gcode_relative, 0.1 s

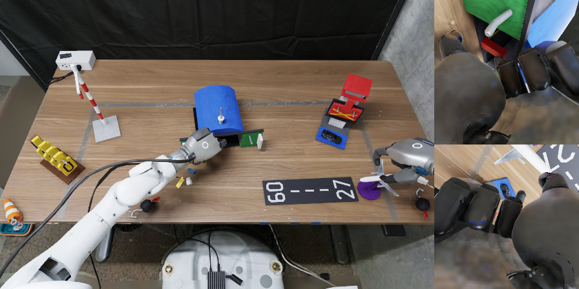R 376 -430 158, 11 -15 -98, -99 -4 -10, 29, tips -81 -143 223, -78 -180 224, -38 -138 130, -17 -140 127, 0 -150 119. L 524 45 45, 60 1 -80, 58 -69 43, 63, tips -64 135 221, -64 211 221, -22 148 125, -2 150 121, 15 159 110. Camera 22 35 869, 53 -1 -85, -2 -100 0

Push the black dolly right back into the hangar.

T1 G91 G1 X0.0 Y0.0 Z0.0 A0.0 B0.0 C0.0 S32.4
T2 G91 G1 X-1.6 Y-0.2 Z-0.2 A0.0 B0.0 C0.0 S65.8
